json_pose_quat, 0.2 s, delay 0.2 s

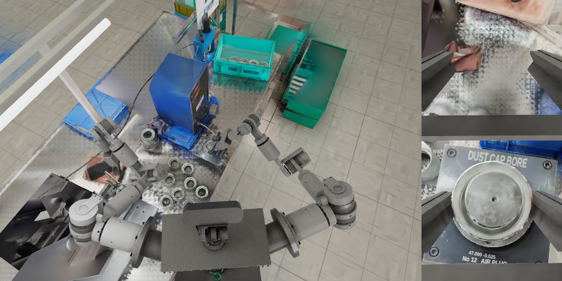R 488 -15 108, 20 45 -87, 92 -39 0, 73. L 388 476 138, -3 -1 -100, 100 -1 -2, 74. Camera -142 -1 1390, 46 -1 -89, -6 -100 -2
{"right": {"position": [0.488, -0.015, 0.108], "rotation": [0.139, -0.806, -0.534, -0.213], "gripper": 0.073}, "left": {"position": [0.388, 0.476, 0.138], "rotation": [0.006, -0.712, -0.703, 0.012], "gripper": 0.074}}

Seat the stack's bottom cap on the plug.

{"right": {"position": [0.489, -0.017, 0.131], "gripper": 0.074}}
